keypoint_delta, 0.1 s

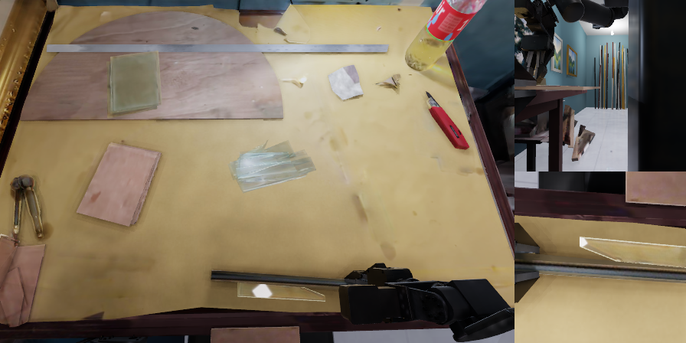R 209 550 -52, -26 96 1, -1 -1 100, 19. L -75 576 -193, 100 0 0, 0 100 0, 3. Camera 572, 2 94 33, 100 -2 0

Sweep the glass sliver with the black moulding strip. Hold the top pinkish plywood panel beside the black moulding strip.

R501500498500500501500501492 L500500500500496500500505500
